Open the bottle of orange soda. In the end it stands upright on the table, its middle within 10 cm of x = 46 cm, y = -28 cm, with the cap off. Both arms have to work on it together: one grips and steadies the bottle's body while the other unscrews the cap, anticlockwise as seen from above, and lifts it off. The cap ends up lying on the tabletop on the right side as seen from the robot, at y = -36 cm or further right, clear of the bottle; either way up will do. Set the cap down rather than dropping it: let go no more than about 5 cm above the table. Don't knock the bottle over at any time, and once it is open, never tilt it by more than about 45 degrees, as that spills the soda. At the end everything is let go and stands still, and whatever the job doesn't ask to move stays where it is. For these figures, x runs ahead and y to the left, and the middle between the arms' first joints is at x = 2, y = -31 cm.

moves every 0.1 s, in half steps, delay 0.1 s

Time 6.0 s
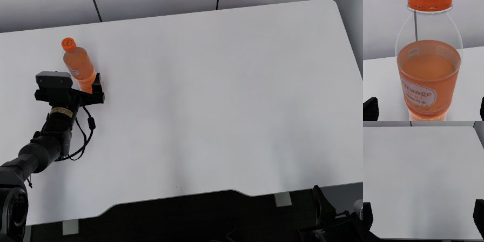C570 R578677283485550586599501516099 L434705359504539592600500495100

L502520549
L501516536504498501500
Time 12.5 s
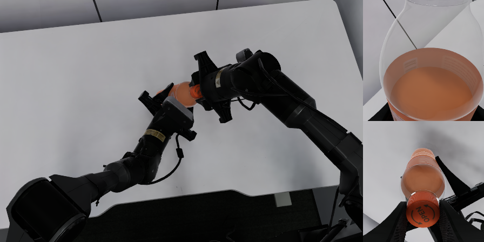C570 R507679333463588528540543419030 L500702343539529587574546452060

R500498500543406467490
R500498498552386460490
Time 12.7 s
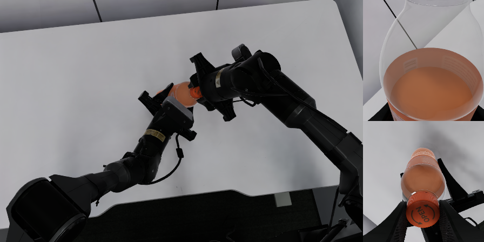C570 R507679333462588528556546431030 L500702343538530587574546452060

R502498500554376457490
R502498498556374457490
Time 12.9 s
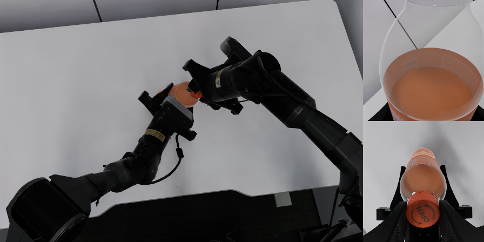C570 R507679333462588528579546460030 L500702343538530587574546452060

R502496498556374457490
R502496500556374457490
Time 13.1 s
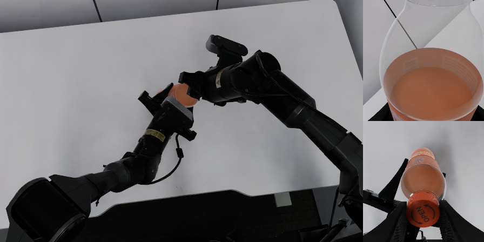C570 R507679333463588528592540498030 L500702343538530587574546452060

R500494498556374457490
R500494498558372457490
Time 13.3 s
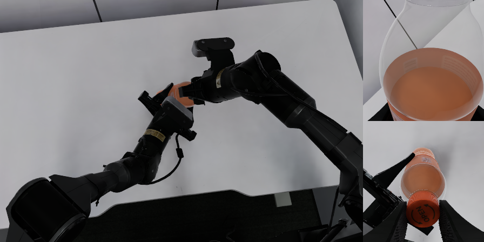C570 R507679333463588528590527536030 L499703343538530587574546452060

R500492498558372457490
R500494498558372457490 L502494500
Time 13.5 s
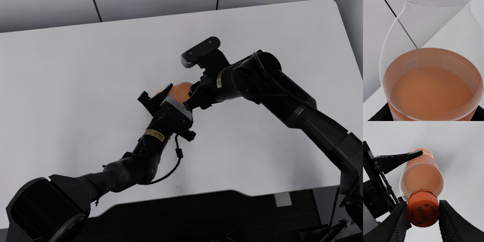C570 R508679333463588528573509568030 L499703343538531587574546451060

R500494498558372457490 L502494500
R500494498556372457490 L502494500
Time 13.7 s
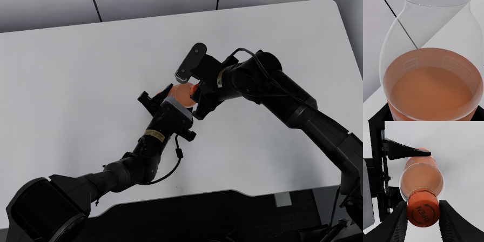C570 R508679334463589528543489590030 L499703343538531587574546451060

R500494498556374457490 L502494502
R498494498556374459490 L502496502
